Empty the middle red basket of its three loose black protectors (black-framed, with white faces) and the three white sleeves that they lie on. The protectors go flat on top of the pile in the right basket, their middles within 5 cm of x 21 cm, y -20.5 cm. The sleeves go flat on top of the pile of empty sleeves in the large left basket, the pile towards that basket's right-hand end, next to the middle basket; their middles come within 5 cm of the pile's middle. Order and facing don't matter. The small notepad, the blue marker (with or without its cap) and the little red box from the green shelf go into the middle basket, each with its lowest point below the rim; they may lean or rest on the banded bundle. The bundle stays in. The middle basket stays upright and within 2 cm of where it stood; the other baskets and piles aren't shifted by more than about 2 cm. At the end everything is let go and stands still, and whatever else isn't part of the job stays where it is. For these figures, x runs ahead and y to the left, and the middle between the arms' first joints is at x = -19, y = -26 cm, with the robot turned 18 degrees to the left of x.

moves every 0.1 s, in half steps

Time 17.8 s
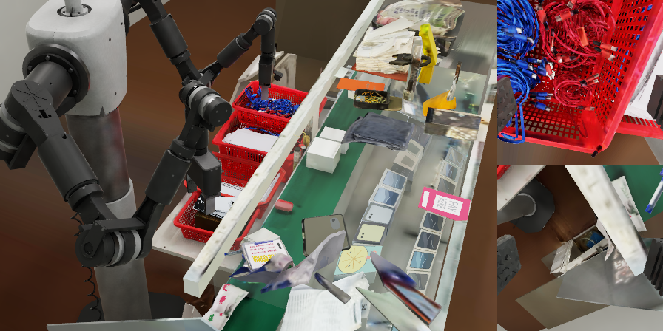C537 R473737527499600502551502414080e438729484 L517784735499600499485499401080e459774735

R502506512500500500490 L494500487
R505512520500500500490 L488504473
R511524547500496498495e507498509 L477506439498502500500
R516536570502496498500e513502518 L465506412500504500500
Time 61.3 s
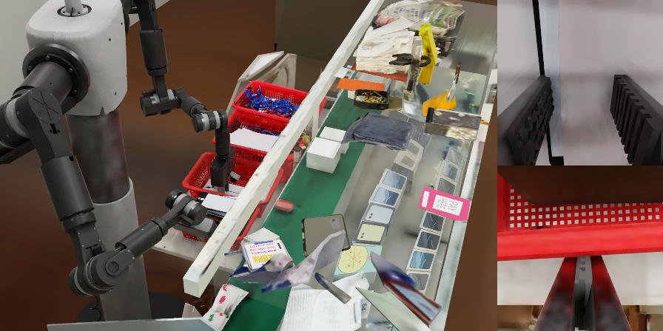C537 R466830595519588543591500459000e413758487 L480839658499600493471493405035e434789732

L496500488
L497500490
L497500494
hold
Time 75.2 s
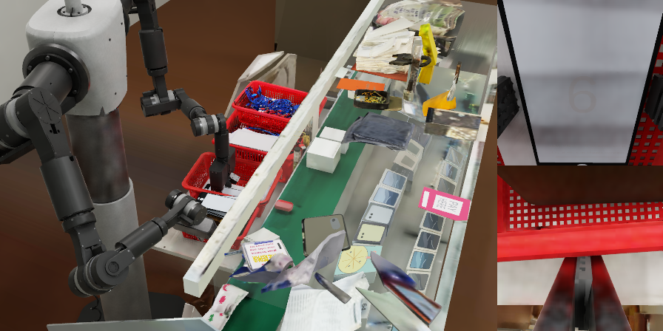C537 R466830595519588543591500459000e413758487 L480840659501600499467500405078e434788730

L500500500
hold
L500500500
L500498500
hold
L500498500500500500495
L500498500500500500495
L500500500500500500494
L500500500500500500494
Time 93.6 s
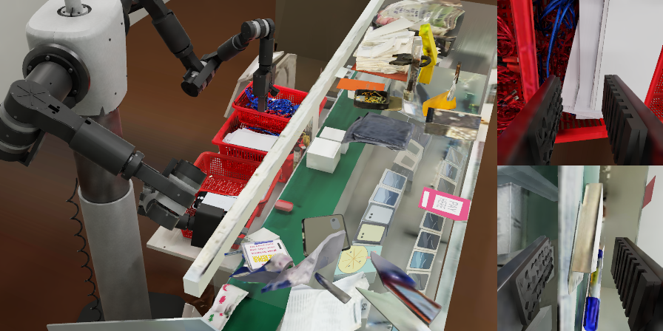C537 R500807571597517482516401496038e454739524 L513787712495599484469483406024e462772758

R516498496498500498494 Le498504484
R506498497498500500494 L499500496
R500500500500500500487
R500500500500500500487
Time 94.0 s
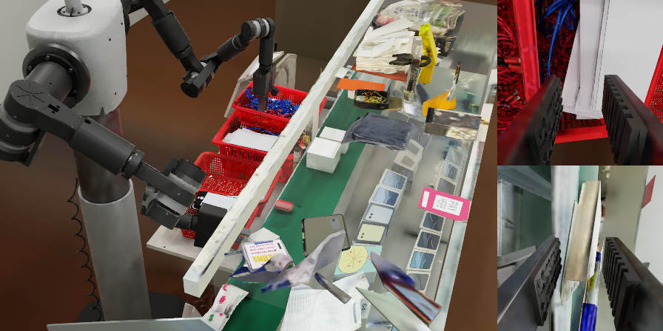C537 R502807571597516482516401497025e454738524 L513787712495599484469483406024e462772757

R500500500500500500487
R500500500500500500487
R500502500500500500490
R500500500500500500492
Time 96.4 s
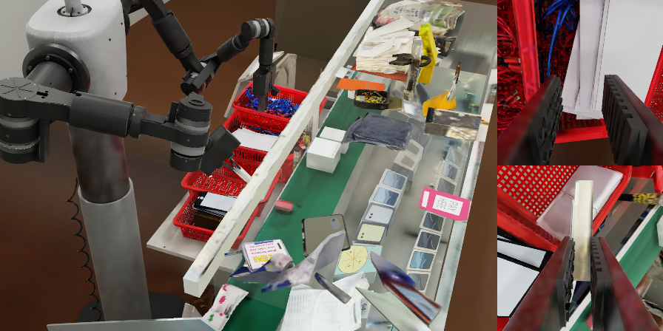C537 R493795635558578524570437533010e466708539 L513787711495599484469483406024e462772756

R491512610491448521500
R495534592492460517500e499528547
R500556571494474513500e492560546
R499580551496488513500
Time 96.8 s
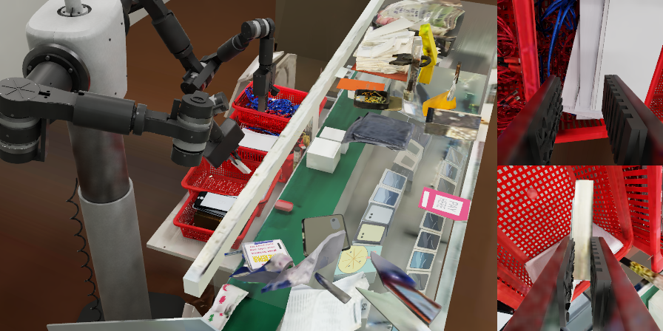C537 R492801655538586534563449559010e466711548 L513787711495599484469483406024e462772756

R503586536497496508500
R503574524
R502564516497500505500e481566521
R499546508e481558511
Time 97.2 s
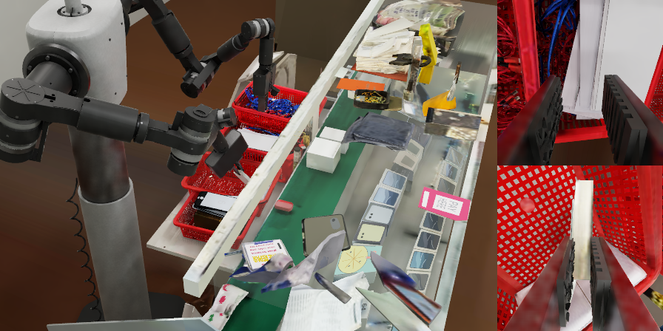C537 R494818660534588532563453561010e463724556 L513787711495599484469483406024e462772756

R493532505
R496516503500502500540
R500506500500500500540
R498500500500500500535
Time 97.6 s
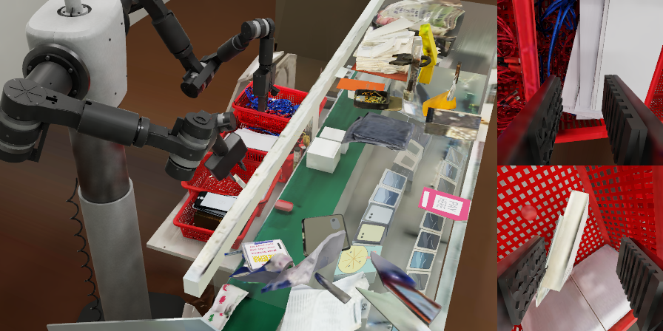C537 R493820661534588533564453561051e462727556 L513787711495599484469483406024e462772756

R500500498500500500515
hold
hold
hold
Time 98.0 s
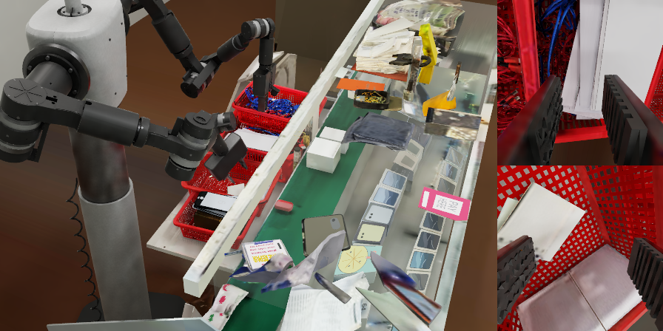C537 R493820661534588533564453561059e461728557 L513787711495599484469483406024e462772756

hold
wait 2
R495518495491500509500e490522514
R488538490480500519500e485532534
R480542489479502525500
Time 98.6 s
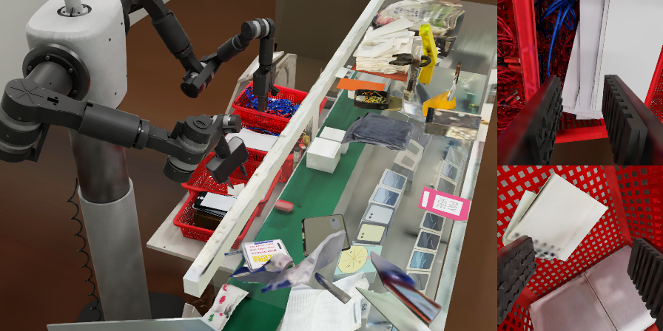C537 R492826658525594524567466565059e460731560 L513787711495599484469483406024e462772756

R474540486479502525500
R473530478482502519500
R466520477486500516500
R480510485491500509500e490520503
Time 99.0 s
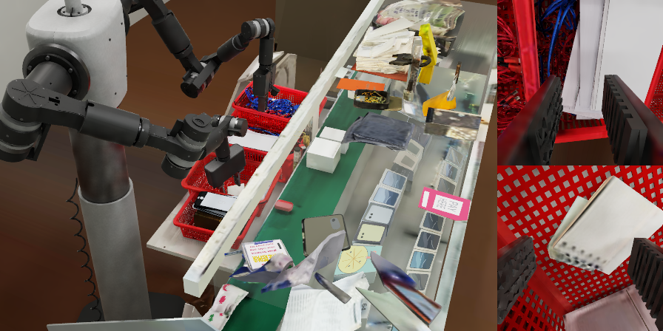C537 R486831654512599511571483568059e458733565 L513787711495599484469483406024e462772756

R495502497e492518499
R496502503
hold
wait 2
R500488498506506497500
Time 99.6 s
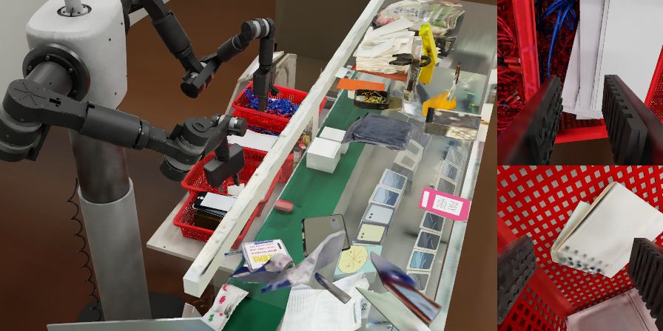C537 R485831654512599512572483567059e457735564 L513787711495599484469483406024e462772756

R500474498510512497500
R501448490519526491500
R500426488529538488500
R497422482531540488500e501508407
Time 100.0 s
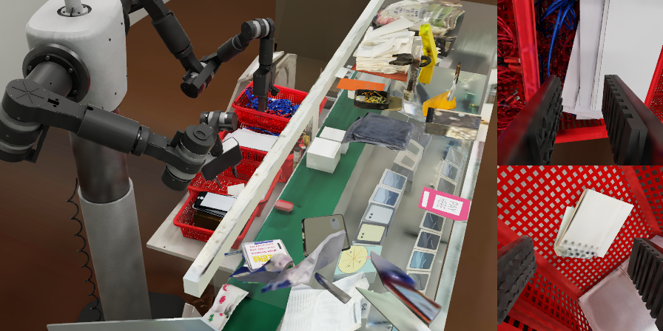C537 R484821654520595522582471550059e459733554 L513787711495599484469483406024e462772756

R503424475533544487500e491518410
R501436465539552490500
R503448453543556492500
R504458443544556494500
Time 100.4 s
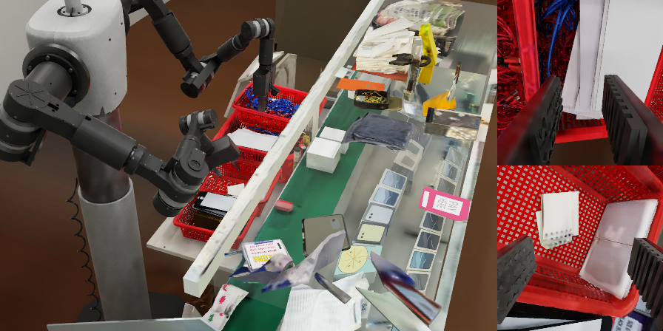C537 R486806647540584537590456503060e456738535 L513787711495599484469483406024e462772756

R501462439544558496500
R502468431546558496500
R499474423546556497500
R494494398546548496494
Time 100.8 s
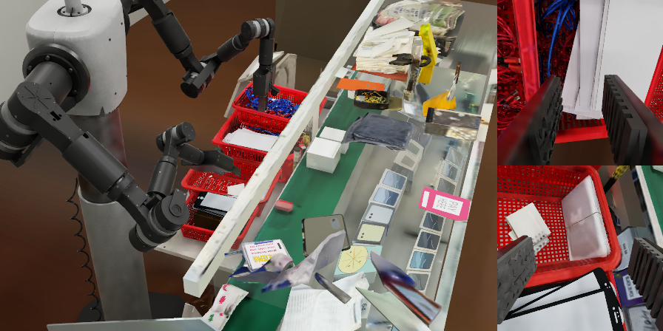C537 R488796632563565542575463445058e442751514 L513787711495599484469483406024e462772756

R490508376545540492494
R487524363542532494494
R488530360538528495495
R498520355533524487500e511384408
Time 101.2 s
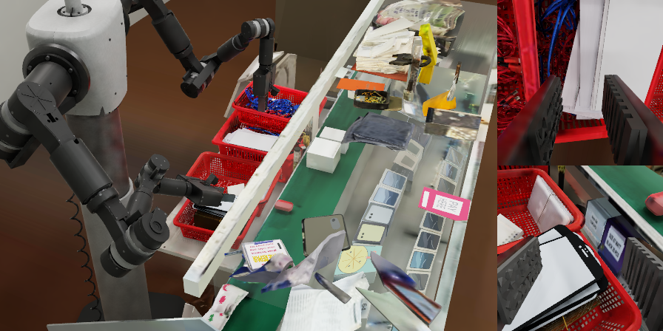C537 R487800606577547543555484418052e431745491 L513787711495599484469483406024e462772756

R494520355533524487500e453446414
R496518361529522490500
R503518362525524492500
R511512361517522494500
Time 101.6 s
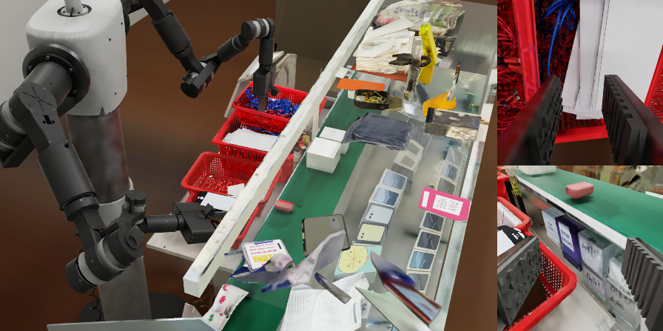C537 R488801578587530538541499409052e417738475 L513787711495599484469483406024e462772756

R519504364509520493500
R527496379505516491500
R526494397503512492500
R518496429501510494500e490472483
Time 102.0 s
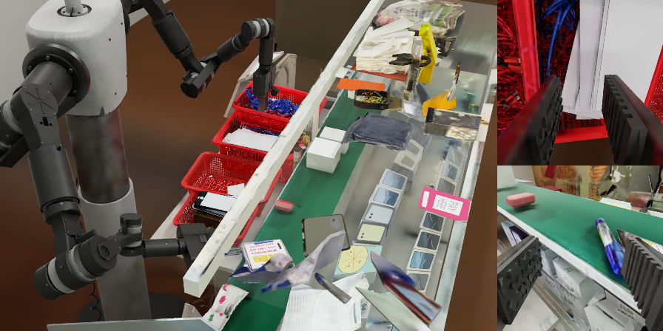C537 R493800555593523530530502405052e407734466 L513787711495599484469483406024e462772756

R512500454499506496500e505476491
R504500483
R501500496
hold
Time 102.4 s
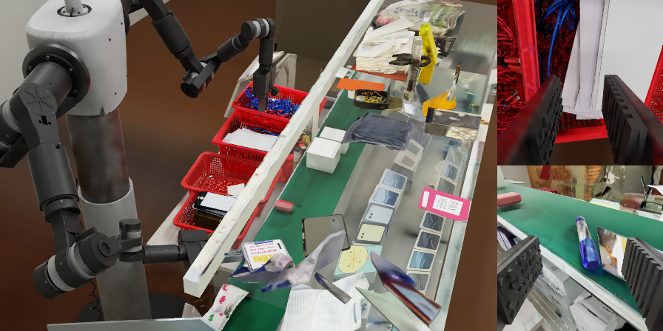C537 R494800551593522528529501404052e407732465 L513787711495599484469483406024e462772756

hold
R512502502
R527506504
R544508510
R555510514
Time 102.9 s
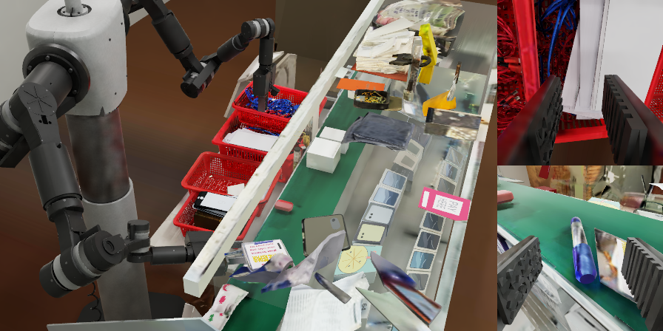C537 R499802551593522528529501404052e409732467 L513787711495599484469483406024e462772756

R553508515e542502524
R547506516e540500523
R536504515
R526504510
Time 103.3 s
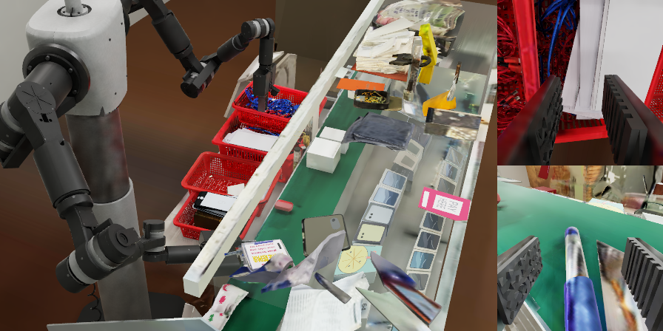C537 R509804554593522528529501404052e416733471 L513787711495599484469483406024e462772756

R513504504
R504500501
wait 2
R500502500
R500504502
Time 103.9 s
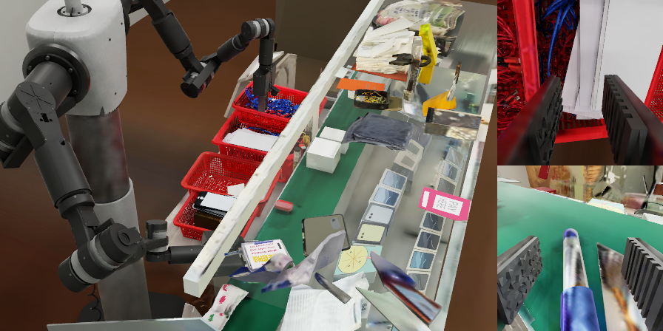C537 R510804554594522528529501404052e417734472 L513787711495599484469483406024e462772756

R500504502
R500504500
R500504500
R498504500
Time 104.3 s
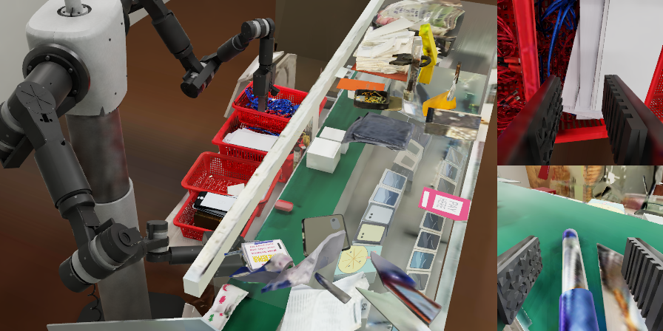C537 R510804554594521528529501404052e417734472 L513787711495599484469483406024e462772756

R498504500e510494503
R500506500e513494504
R500500500
R500500500
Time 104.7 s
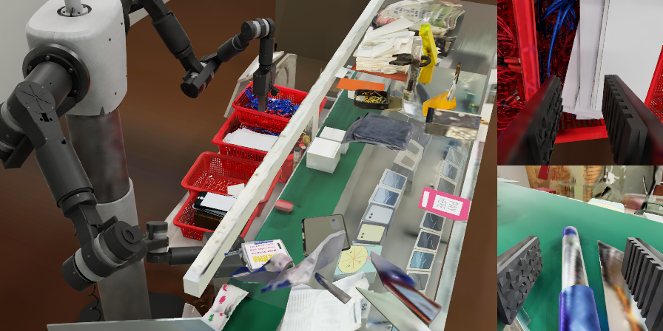C537 R510805554594521528529501404052e419734473 L513787711495599484469483406024e462772756

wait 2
R500498500500500500494
R500496500500500500494
R500498500500500500487
R500498500500500500487
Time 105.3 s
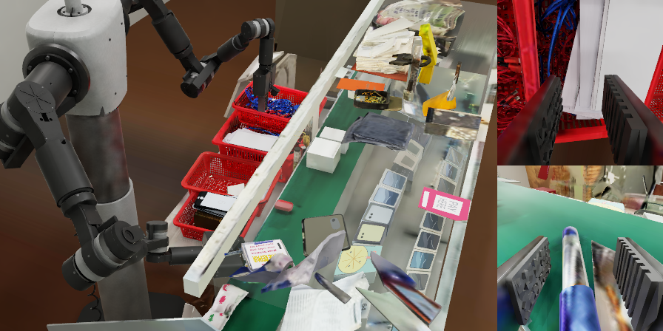C537 R510805554594521528528501404039e419733473 L513787711495599484469483406024e462772756

R500500500500500500487
R500500500500500500487
R500500500500500500487
R500500500500500500487
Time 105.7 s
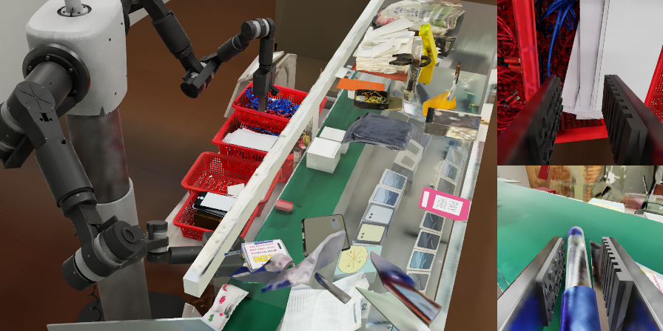C537 R510805555594521528529501404022e419733473 L513787711495599484469483406024e462772756

R500500500500500500488
R500500500500500500490
R500500500500500500491
R500500500500500500492
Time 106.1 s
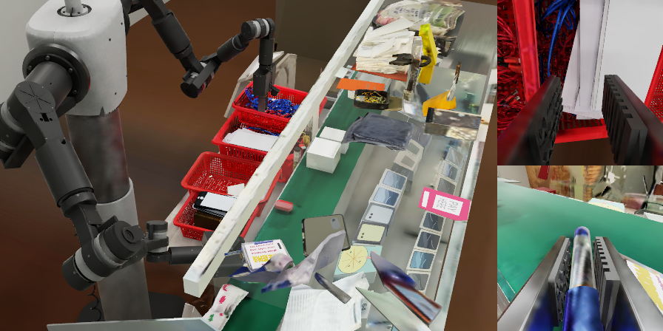C537 R510805555594521528529501404015e419733473 L513787711495599484469483406024e462772756

R500500500500500500495
R494490503500500500504
R489482506
R468484517
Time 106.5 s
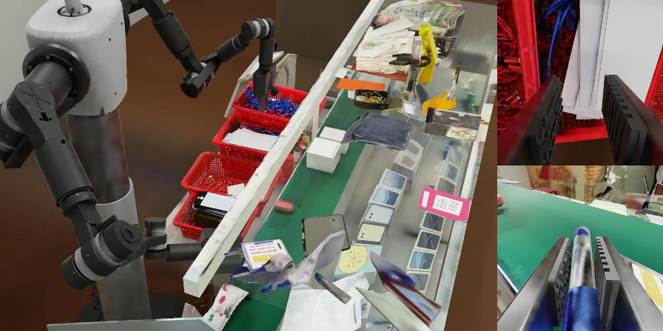C537 R509803556593522528529501404015e419733472 L513787711495599484469483406024e462772756

R449490523
R437492539500498502500
R432494550
R461494570497496508500e534506525
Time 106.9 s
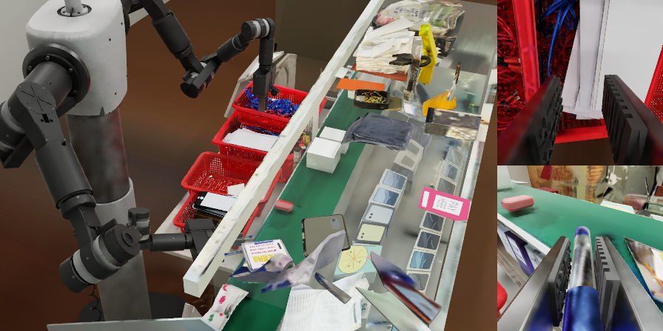C537 R496801564593524528529500404015e419735474 L513787711495599484469483406024e462772756

R490498586496492513500e558498540
R514488611498488512500
R520490628496488517500
R517490637494486517500
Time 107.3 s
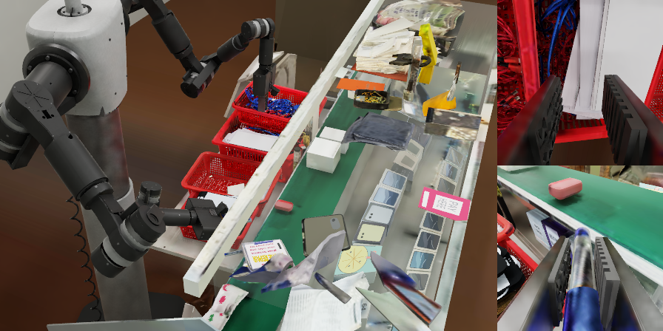C537 R497802586587537534536500407015e433734486 L513787711495599484469483406024e462772756

R516488641494484515500
R498496642492476515500
R482502640490468514500
R466510632488464512500
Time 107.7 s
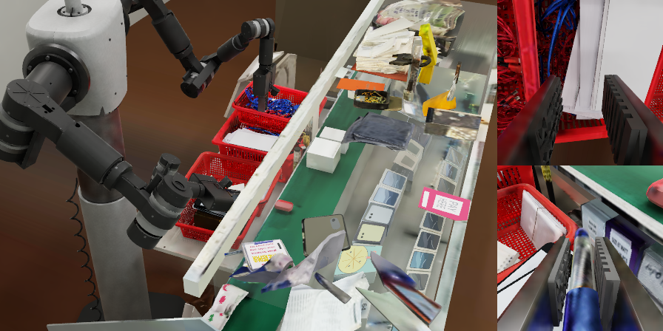C537 R494803615574550546553499415015e449730504 L513787711495599484469483406024e462772756

R456516628488460512500
R449518626488456514500
R449516624488456512500
R451518622485458510500
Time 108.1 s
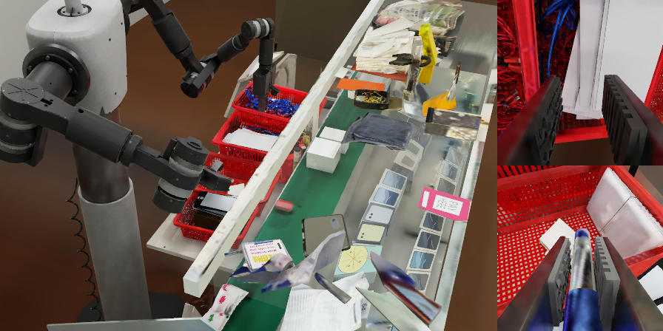C537 R483809640550563560577499437015e460721523 L513787711495599484469483406024e462772756

R449520622486458512500e541446619
R461528613487464510500e529462617
R475540596489472508500
R490560574491484505500
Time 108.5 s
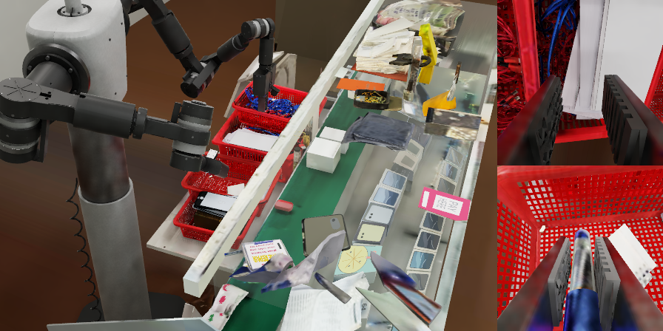C537 R475816662530571563590501457015e466714546 L513787711495599484469483406024e462772756

R508572557492494503500
R504572542494496503500e485554553
R505564532e482562529
R504548516
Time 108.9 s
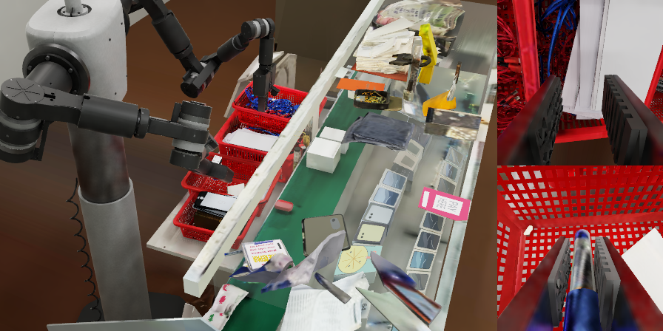C537 R478830669528574562591500459015e464721557 L513787711495599484469483406024e462772756

R500534502
R498518500498500500515
R498508500498500500515e492528485
R498502502500500500506e493526481
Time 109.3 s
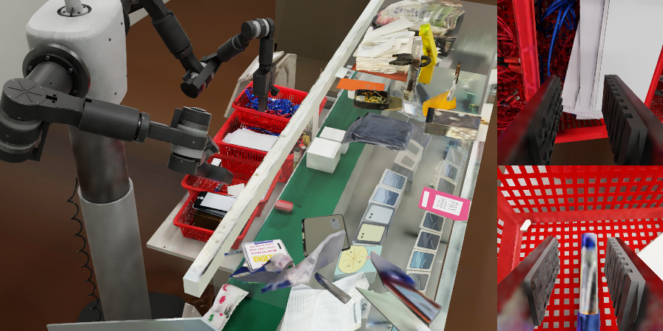C537 R477833671527574561592500460029e462725558 L513787711495599484469483406024e462772756

hold
hold
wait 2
R499486494
R497472490502500500500
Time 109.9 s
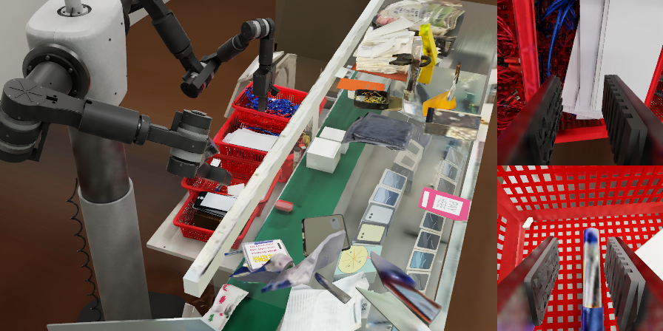C537 R476832670527574562591501459029e462727554 L513787711495599484469483406024e462772756

R493442479508500497500e501500437
R490420469509500495500e500500413
R505416447511516494531
R519418435511530490531
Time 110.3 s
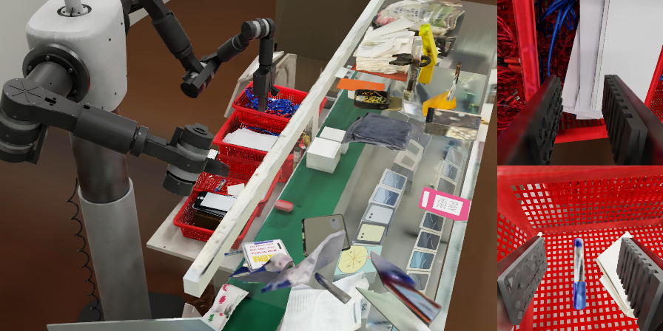C537 R477815662536568564588498452053e460729539 L513787711495599484469483406024e462772756

R543444419510550488515
R560470409510566486500
R559486405512574486500e423626467
R559492407512574486500e427614496
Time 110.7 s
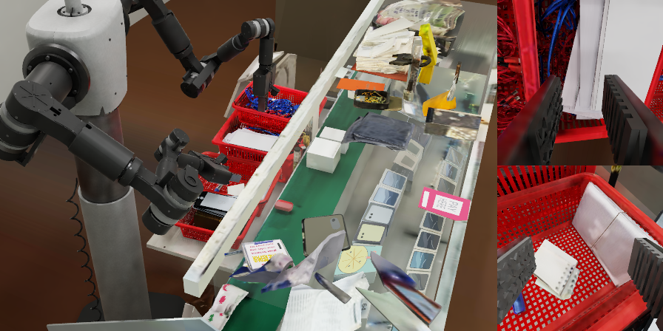C537 R489807645567558546560494420060e451746528 L513787711495599484469483406024e462772756

R560492409510576486500
R556496409510574488500
R562488412509574480500
R566484410507572475500
